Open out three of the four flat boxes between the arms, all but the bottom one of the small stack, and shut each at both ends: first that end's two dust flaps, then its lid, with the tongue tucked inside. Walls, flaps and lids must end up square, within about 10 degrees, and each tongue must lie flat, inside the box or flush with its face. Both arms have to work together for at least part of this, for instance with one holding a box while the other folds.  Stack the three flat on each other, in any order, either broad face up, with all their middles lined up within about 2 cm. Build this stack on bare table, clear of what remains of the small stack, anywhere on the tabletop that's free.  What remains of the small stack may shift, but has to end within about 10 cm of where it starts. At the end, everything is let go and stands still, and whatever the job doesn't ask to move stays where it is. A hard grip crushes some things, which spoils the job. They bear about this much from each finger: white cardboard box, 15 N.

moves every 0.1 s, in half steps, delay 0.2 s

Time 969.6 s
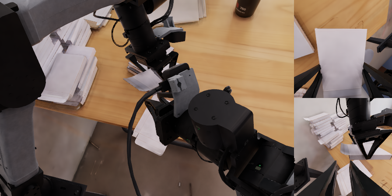C562 R493595304437536569578525558031 L495610324525590464560456433086

R488498515
R491498513
R495498508
R498498504
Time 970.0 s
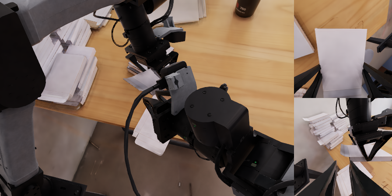C562 R491595305437537569578524558031 L495610324525590464560456433086

hold
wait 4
R500500500477514527500
R500500500453528553500
R500500500434538575500
